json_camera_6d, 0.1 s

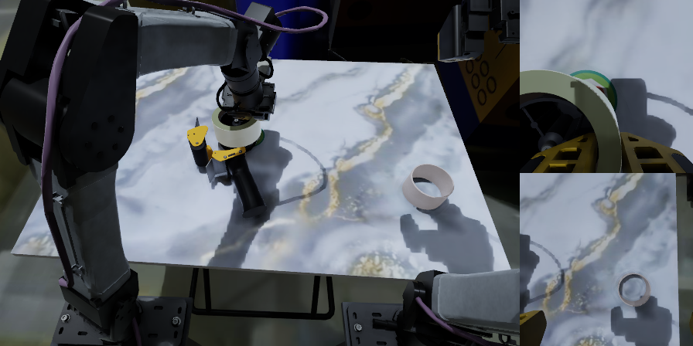R 294 -151 395, 2 9 100, 100 4 -3, 94. L -9 -123 662, 14 26 96, 98 10 -17, 15. Camera 565, -1 -56 -83
{"right": {"position": [0.294, -0.151, 0.395], "rotation": [0.044, -0.995, 0.090, 0.999, 0.042, -0.028], "gripper": 0.094}, "left": {"position": [-0.009, -0.123, 0.662], "rotation": [0.137, -0.960, 0.244, 0.981, 0.098, -0.168], "gripper": 0.015}}

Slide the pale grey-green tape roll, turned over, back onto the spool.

{"right": {"position": [0.294, -0.151, 0.395], "rotation": [0.044, -0.995, 0.090, 0.999, 0.042, -0.028], "gripper": 0.094}, "left": {"position": [-0.009, -0.123, 0.662], "rotation": [0.138, -0.959, 0.247, 0.981, 0.098, -0.167], "gripper": 0.000}}
